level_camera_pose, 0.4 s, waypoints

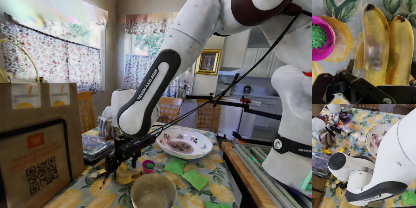R -102 394 450, 3 100 0, -70 2 -72, 87. Camera 414, 2 20 98, 100 -8 0
R475598362503600500430502428087

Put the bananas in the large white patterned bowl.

R473602363500600500431500428088
